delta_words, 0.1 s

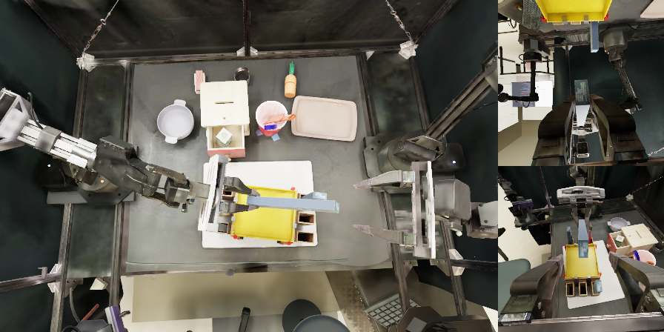R 197 504 55, -91 40 10, 11 0 99, 64. L 14 605 77, 86 50 -10, 11 2 99, 14. Camera 925, 0 97 25, 100 0 0

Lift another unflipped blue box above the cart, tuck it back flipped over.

R left 8 down 9 near 1 cw 1 tipleft 2 close 6 L close 7
